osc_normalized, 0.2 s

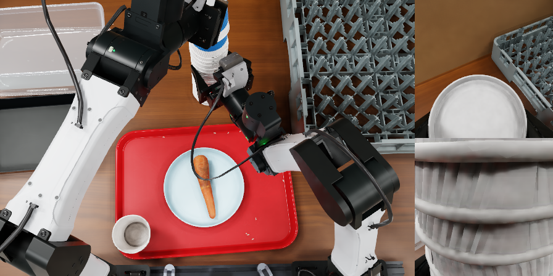R 447 14 165, 86 50 -1, 50 -86 0, 78. L 448 21 371, 75 -42 -51, -49 -87 0, 59. Camera 36 30 910, 31 -1 -95, -2 -100 0

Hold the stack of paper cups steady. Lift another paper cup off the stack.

[0.005, 0.000, 0.013, 0.003, -0.014, -0.007, -0.64, -0.002, 0.001, 0.224, -0.006, 0.001, 0.004, -0.26]
